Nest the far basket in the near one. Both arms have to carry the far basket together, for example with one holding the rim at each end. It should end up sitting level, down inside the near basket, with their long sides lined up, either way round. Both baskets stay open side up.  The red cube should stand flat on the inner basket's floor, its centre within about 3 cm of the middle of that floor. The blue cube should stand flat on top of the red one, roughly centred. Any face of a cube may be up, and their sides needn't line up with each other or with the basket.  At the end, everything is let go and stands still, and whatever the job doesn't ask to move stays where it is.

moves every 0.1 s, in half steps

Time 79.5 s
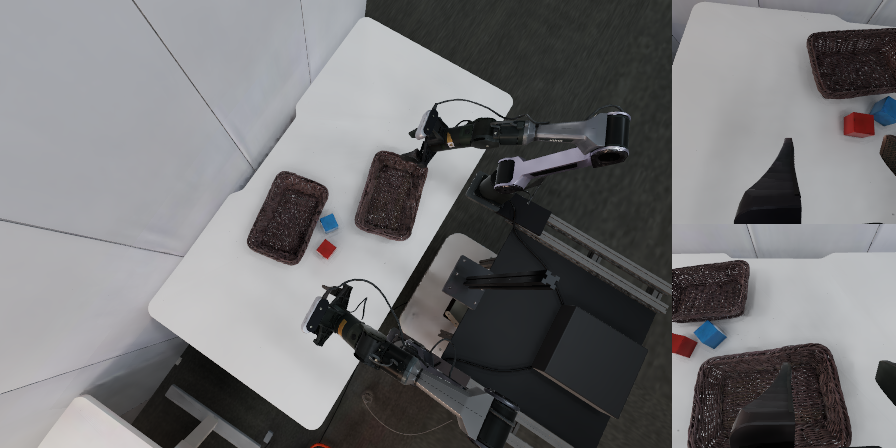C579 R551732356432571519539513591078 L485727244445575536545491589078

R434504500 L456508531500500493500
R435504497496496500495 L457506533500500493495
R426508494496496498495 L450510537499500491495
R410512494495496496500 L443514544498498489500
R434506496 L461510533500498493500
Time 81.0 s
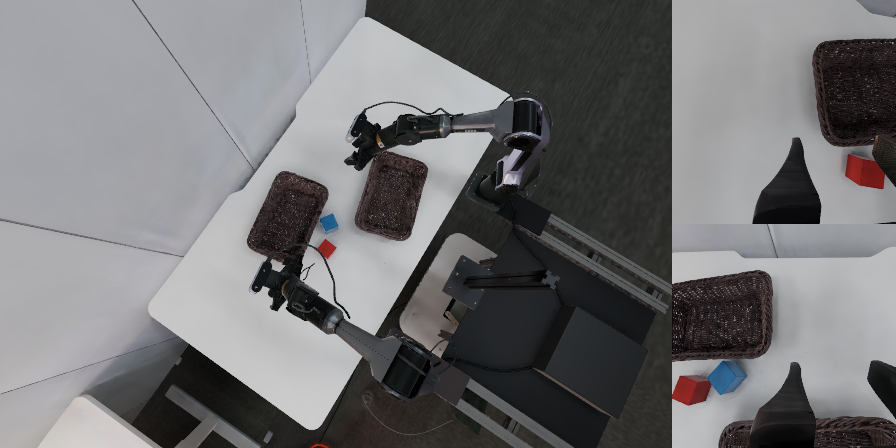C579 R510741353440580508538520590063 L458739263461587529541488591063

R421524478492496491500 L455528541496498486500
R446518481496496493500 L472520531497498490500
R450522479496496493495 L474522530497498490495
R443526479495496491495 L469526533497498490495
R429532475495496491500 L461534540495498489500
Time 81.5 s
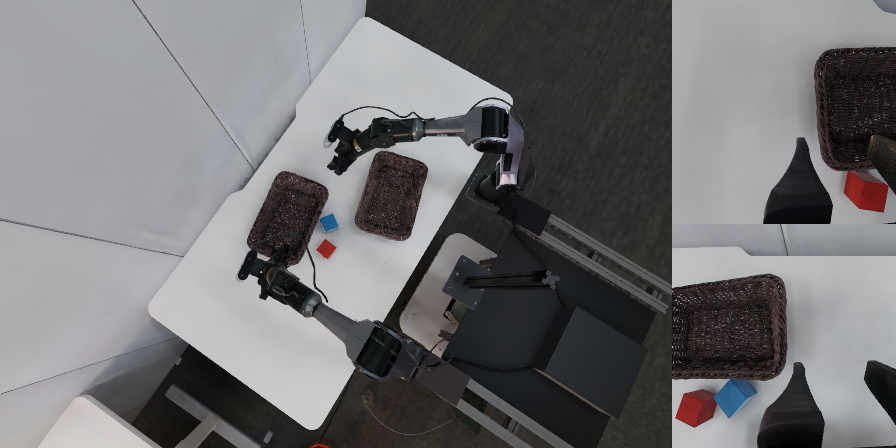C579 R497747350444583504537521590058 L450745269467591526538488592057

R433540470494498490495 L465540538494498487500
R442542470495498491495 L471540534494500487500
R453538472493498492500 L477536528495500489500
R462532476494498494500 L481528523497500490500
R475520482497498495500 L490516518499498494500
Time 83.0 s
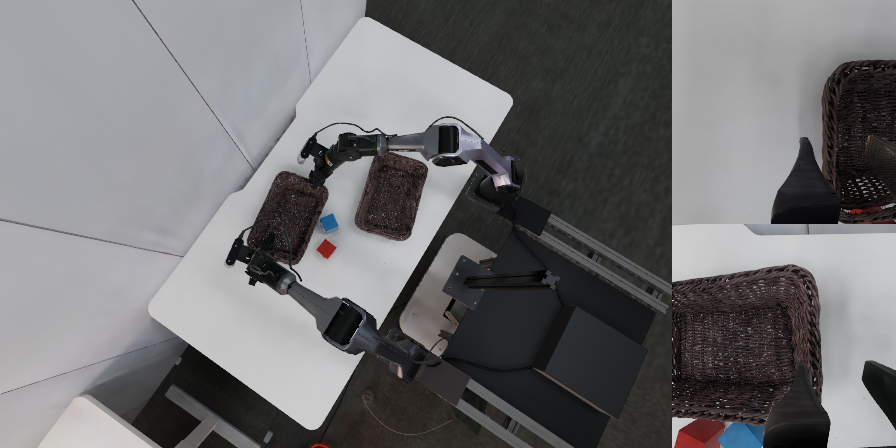C579 R482761343452588499538522590053 L441759277477595520536489593051

R498496492 L503496505
R498496492 L503496505
R499496494 L503496505
R499498494 L503496505
R499498494 L503496505
R499496494 L501496506
R499498494 L501496506
R499498494 L500498504
R499498494
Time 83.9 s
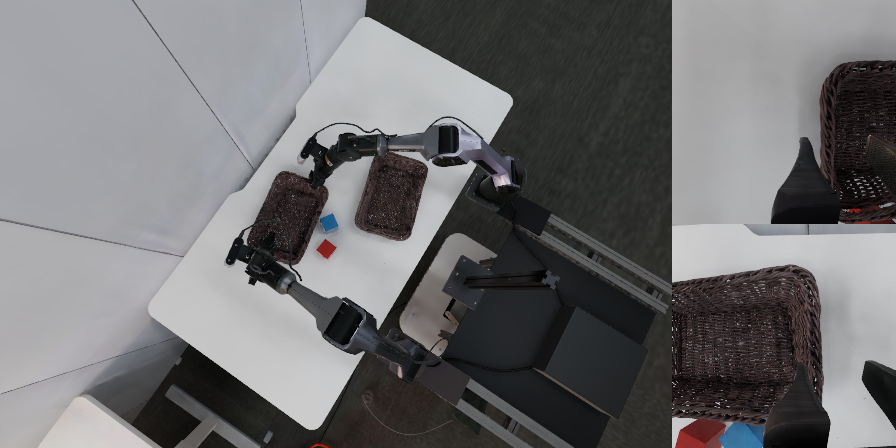C579 R482761343452588498538523590053 L442758277477595520536489593051

R499498494
R499496494
R500498496
R498498497
hold
hold
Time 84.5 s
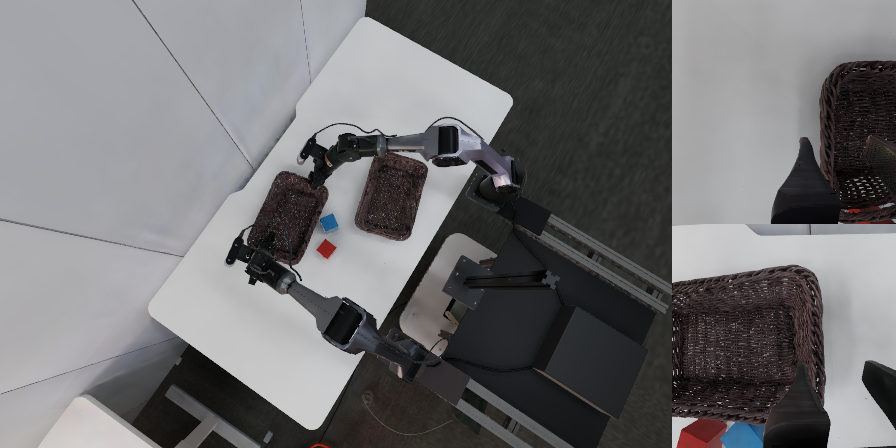C579 R482761342452587498538523590053 L442758278477595520536489593051

hold
hold
R499516494 L502516503
R497532490 L503532505
R497528490500498500500 L502530503
R495532491 L504534502
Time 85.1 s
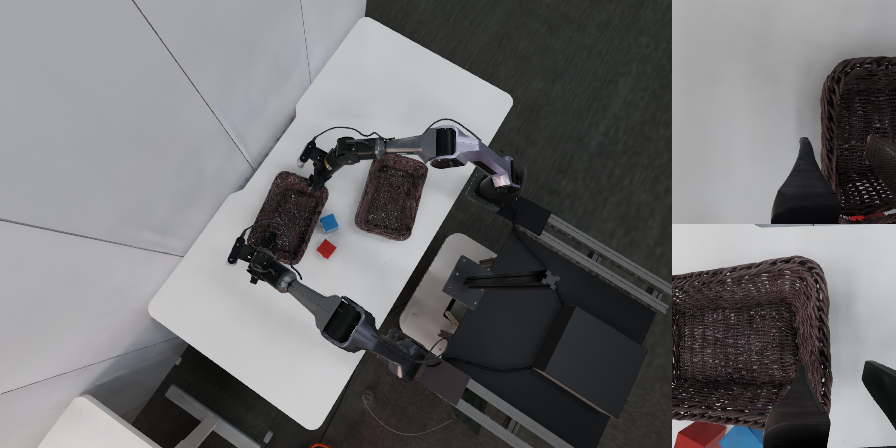C579 R482764341453588498538523590053 L442762278478596520536489593051

R496530493 L501532502
R494530494 L499532503
R496528493 L501530502
R497520495 L501522502
R495516496 L501518502
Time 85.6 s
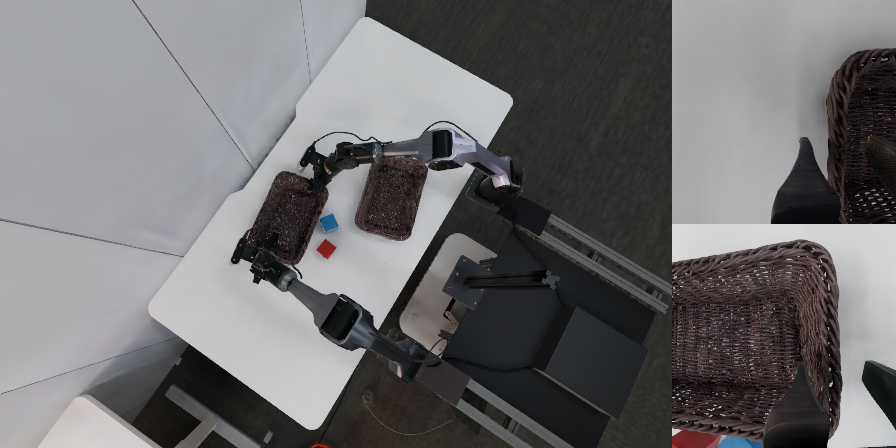C579 R481769339453588497537523590053 L443767279478596520536489593051

R496516498 L499518503
R495518499 L499520503
R495520499 L501522502
R497514499 L502518499
R498508501501500502460 L502512499498500501460
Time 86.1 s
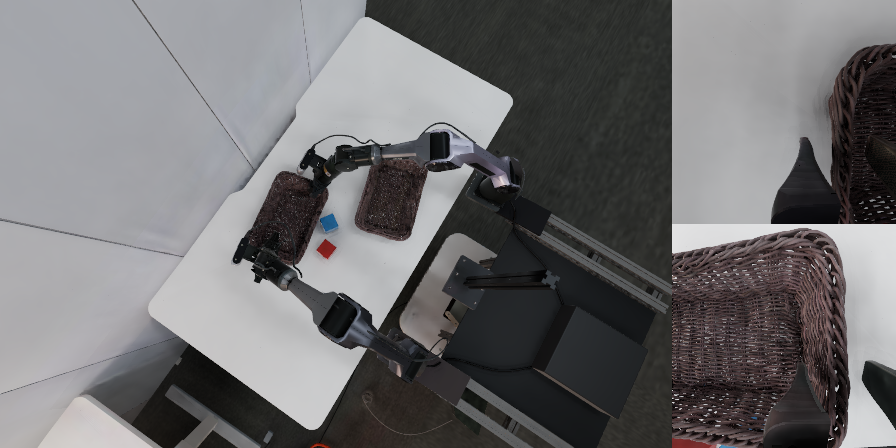C579 R481772339453588497537523590053 L443770279478595520536489593051

R498502501501500502460 L500506500498500501460
R497502502501500502462 L499504498500500500465
R497502502501500502481 L499502498498500501484
R498502501501498502485 L499502498498500501484
R498502501501498502485 L498502497498500501484
R498502501501500502485 L499502498
hold
L499502498
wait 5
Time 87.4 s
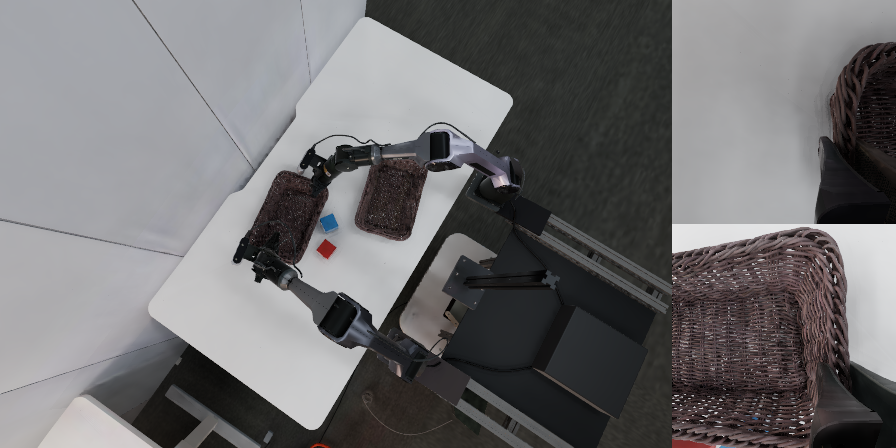C579 R481773339453588497538523590016 L443770279478596520535489593017

hold
R498480501 L499482498
R500460500 L499462498
R507430500 L506432499
R514400503 L513404499
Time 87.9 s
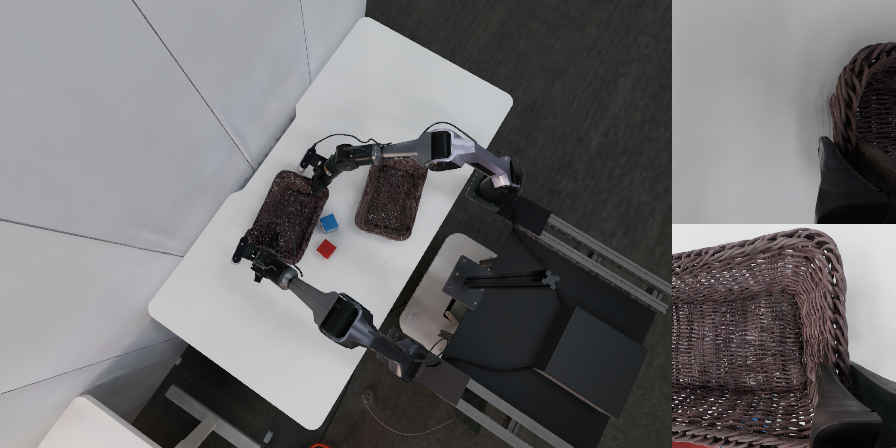C579 R482769339453588497539523589016 L444766279479596519535490593017

R537384510 L536388506
R559386516501496502490 L561390512
R574414521 L580420517503498501490
R580444524 L589450516
R571464517 L578470513
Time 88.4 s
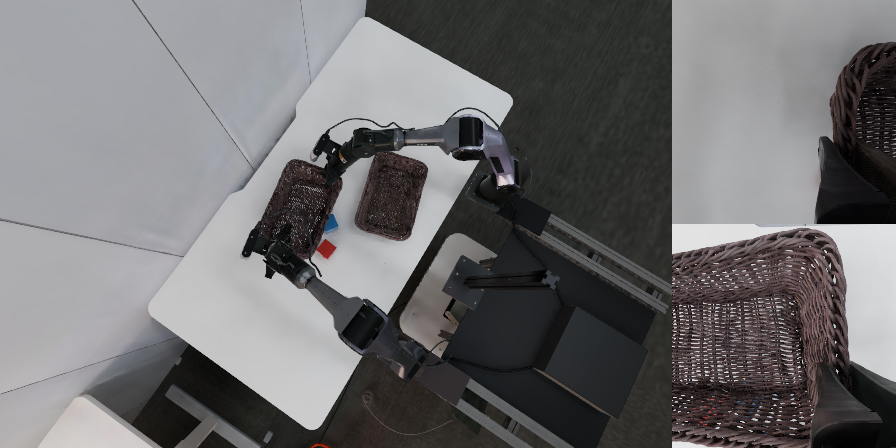C579 R493753342453588497538523590016 L455750282478596519535490593017

R570476519501496502490 L577480514503498501490
R571478520 L579484518
R566480521502496503490 L574486518
R567482522502496503490 L576488517504498502490
R571484520500494504490 L579488518
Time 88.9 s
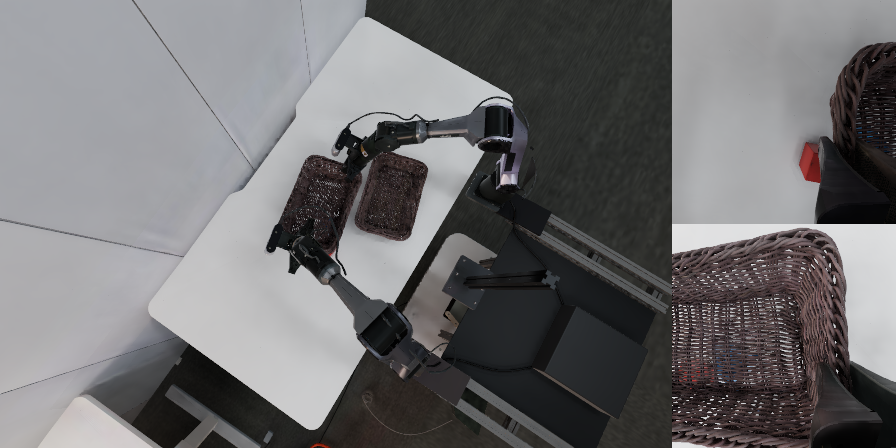C579 R510752346453588497537523590016 L473749285478596518533490594017

R567484518500494504490 L576488517503498501490
R568484520502494503490 L576490517
R568482520502494503490 L576490517504498502490
R565482519502494503490 L573490516
R567484518502494503490 L576490517503498501490
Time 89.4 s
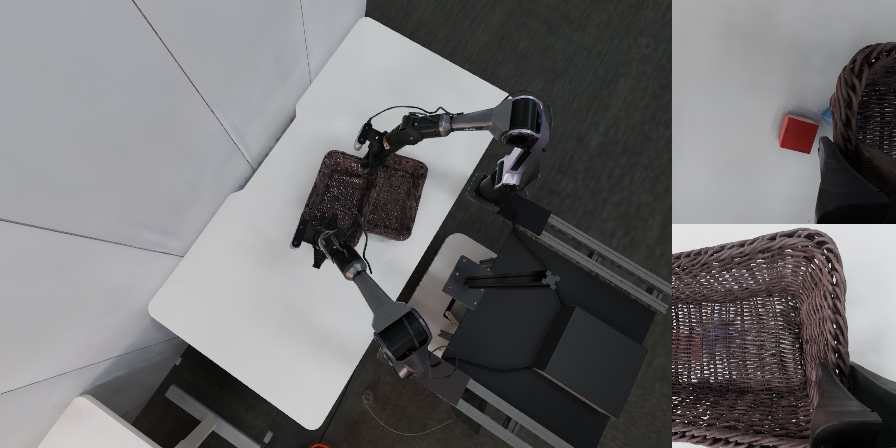C579 R525752350453588496535523591016 L490749289478596518532489594017

R571486517 L578492516
R568486515 L572492515501498502490
R568486515502494503490 L575494515
R570486516499494503490 L579494515503496501490
R567488513499494503490 L576494513
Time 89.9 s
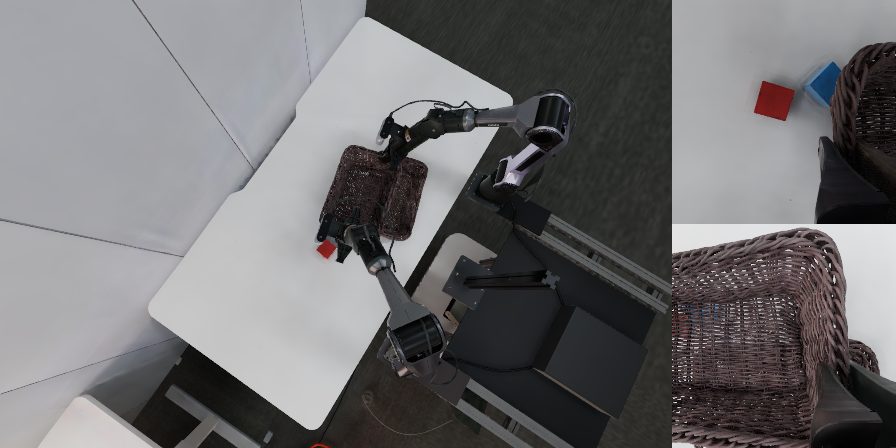C579 R541751355453588496534522591016 L506748293477596518531490595017

R568488512499494503490 L576496513
R571488513499494503490 L578496513
R568488512498494501490 L576494513502496499490
R563488508498494501490 L571496509
R554488505498494501490 L560496506
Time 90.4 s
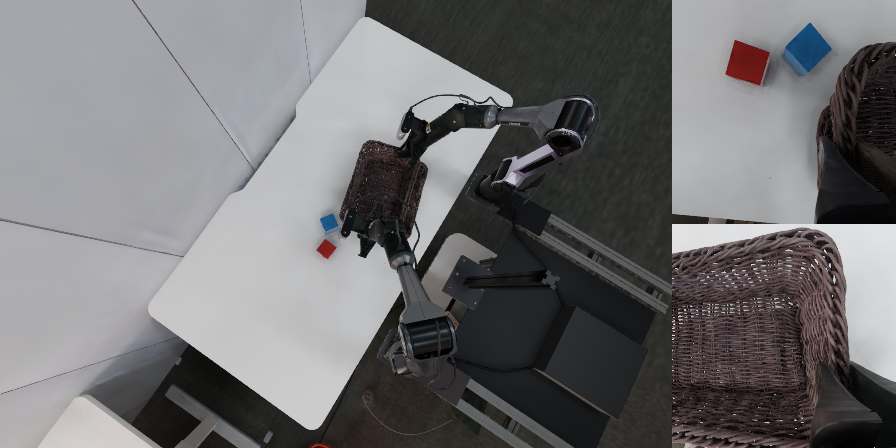C579 R555751359453588496532521592016 L521748297476595519529489595017

R545490501497494502490 L551496504
R537492499497494502490 L542496503
R526492496497496502490 L531496500
R520492495 L523498500
R517494497 L519500500
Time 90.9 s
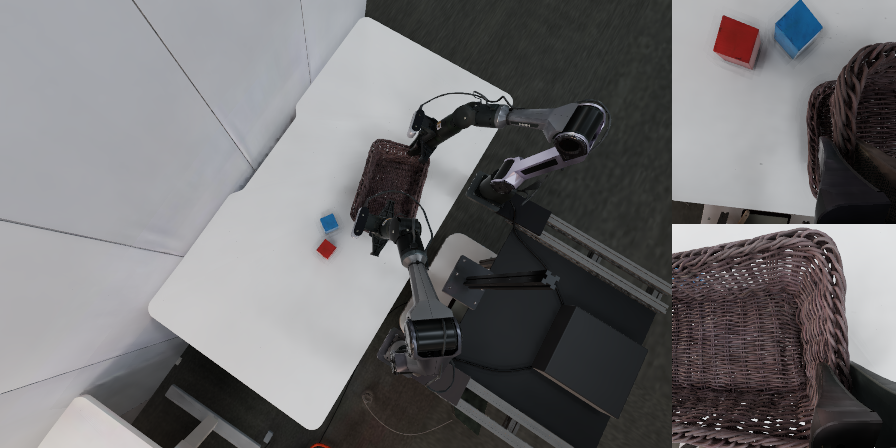C579 R562751360452588496532522592016 L528748298476595519529489595017

R517496497 L517502501
R516496495 L517504501499500498490
R516496495 L518504503
R514496496 L517504501
R510494497 L513502502
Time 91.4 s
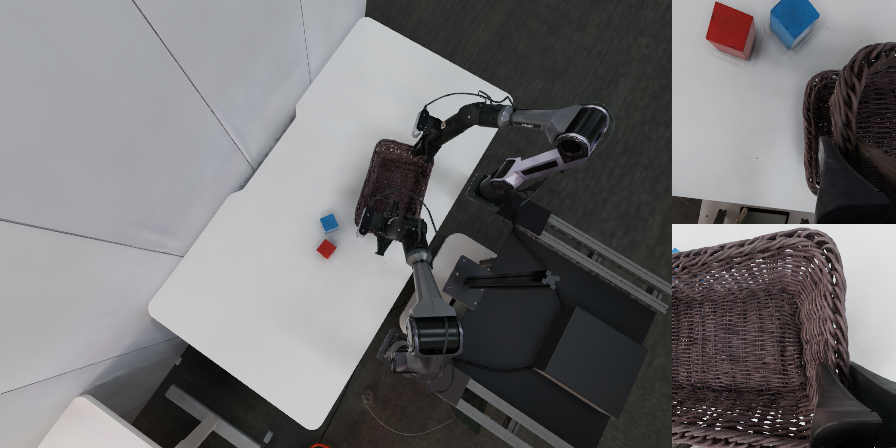C579 R566752361453588495531522592016 L532749298476595518528489595017

R504492495 L505500501
R500490493
R499490494
R499490494
R499488494
R499488494
R499490494
R498490492
R498490492
R499490494
R499490494
R499490494
R499490494
R500506493 L503518498
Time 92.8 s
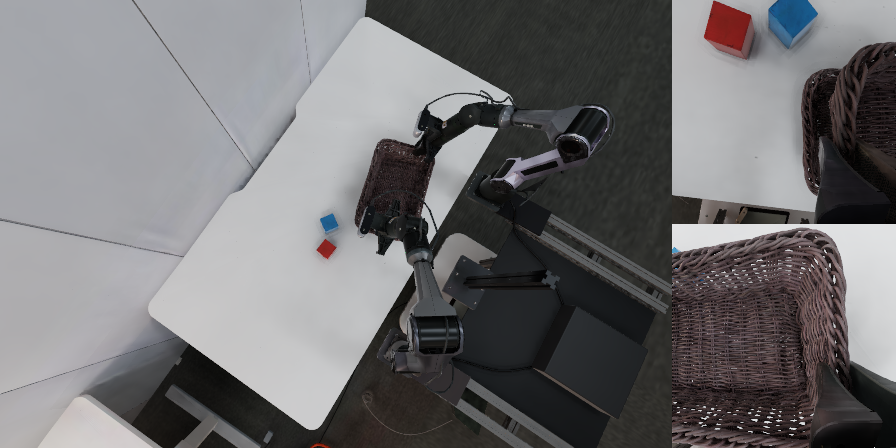C579 R566753361452588495532522592016 L533749298476595518529489595017

R504522491 L507536496
R504536491 L507550496
R503542493 L505554497
R499534494 L505544497
R497526495 L503538498
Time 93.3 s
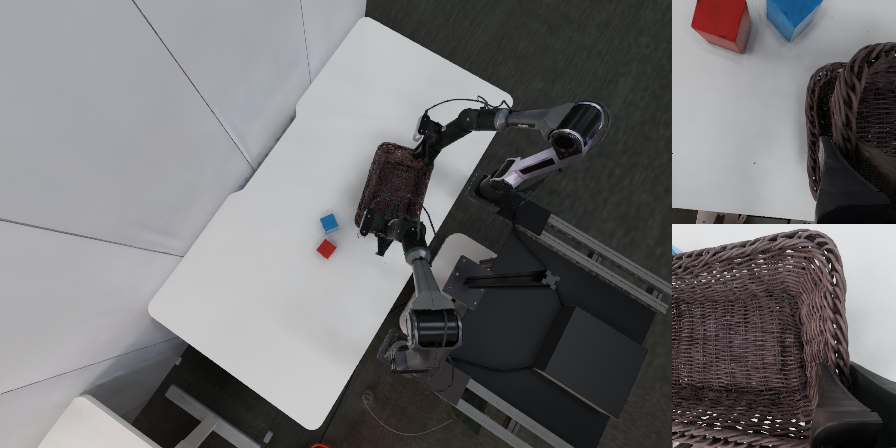C579 R567759361451587496532522592016 L533756298476595519530489595017

R497522495 L502534496
R497520495 L504532495
R497518495 L504530495
R497518495 L504528495
R497518495 L504528495
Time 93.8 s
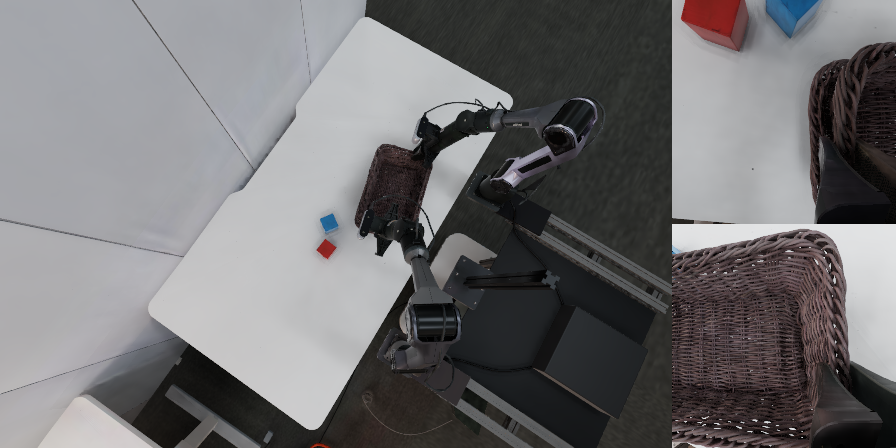C579 R567763361451587496532522592016 L533760299476595519530488595017

R497518495 L503528493
R497512495 L503524493
R499508494 L503518493
R499504494 L503514493
R499502494 L503512493
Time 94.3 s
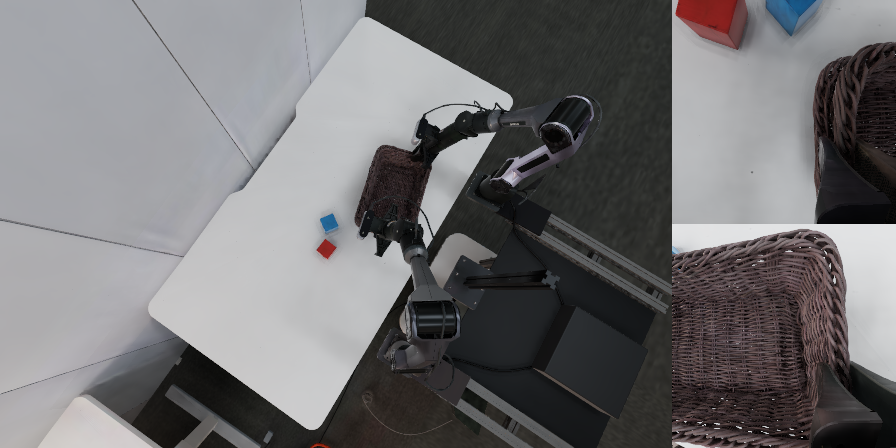C579 R567765361451587496532522592016 L533762299476595519530488595017

R499502494 L503512493
R499502494 L503512493
R498502492 L503510493
R498502492 L503508493
R498502492 L503508493
